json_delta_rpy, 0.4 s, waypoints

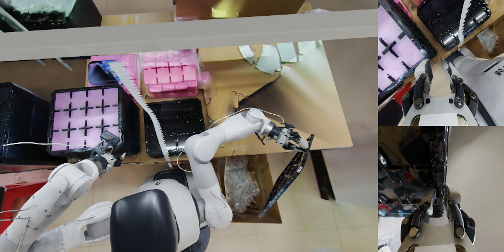R 228 -631 402, -63 -72 29, 61 -24 75, 18. L 275 162 373, 43 -29 -85, -56 -83 0, 39. Camera 180 -138 1145, 24 -1 -97, -7 -100 0

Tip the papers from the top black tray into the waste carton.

{"right": {"position": {"x": 45.6, "y": 4.1, "z": 39.0}, "rotation": {"roll": 17.5, "pitch": -20.6, "yaw": 3.6}, "grip": 0.00}, "left": {"position": {"x": -0.1, "y": 0.1, "z": -0.1}}}
